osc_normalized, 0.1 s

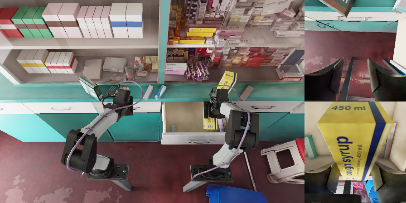R 333 -319 212, 42 -1 -91, 1 -100 2, 64. L 320 203 296, 62 5 -79, 4 -100 -3, 54. Camera -165 26 1185, 53 2 -85, 2 -100 -1

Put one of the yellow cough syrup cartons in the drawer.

[0.011, -0.003, -0.063, 0.002, 0.043, 0.007, -0.31, 0.002, 0.018, 0.004, 0.001, -0.005, 0.006, -0.26]
